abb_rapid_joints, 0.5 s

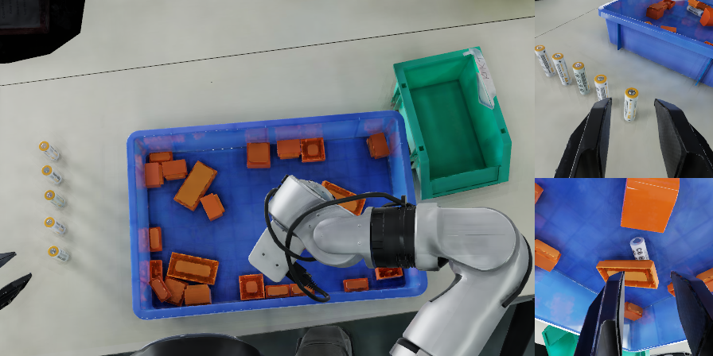R joints -93 -58 91 -32 -11 37 78, 254 -120 71, 18 -17 -97, 67 74 0, 31. L joints -4 92 -58 18 -90 -53 -63, 213 256 86, 55 -77 -33, -81 -58 0, 29. Camera 75 -42 932, 26 -2 -97, -9 -100 0
T_ROB_R: MoveAbsJ [-92.7,-58.4,91.4,-32.3,-10.7,37.1,78.2], vmax, fine, tool0;
T_ROB_R: g_MoveTo 30.6;
T_ROB_L: MoveAbsJ [-3.8,92.3,-57.5,18.2,-90.2,-53.3,-63.4], vmax, fine, tool0;
T_ROB_L: g_MoveTo 29.0;

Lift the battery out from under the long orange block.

T_ROB_R: MoveAbsJ [-85.8,-55.6,97.3,-24.7,-16.3,30.2,69.5], vmax, fine, tool0;
T_ROB_R: g_MoveTo 27.3;
T_ROB_L: g_MoveTo 29.8;
